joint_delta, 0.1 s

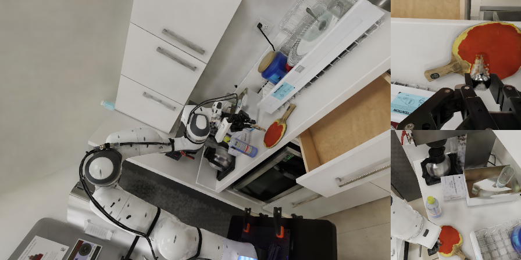R joints -12 6 4 -138 -18 160 -8, 561 -75 159, 26 -13 -96, -24 95 -19, 28. Camera 0 -766 542, 49 86 -16, 30 -34 -89

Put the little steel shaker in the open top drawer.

R482500479471485532478472
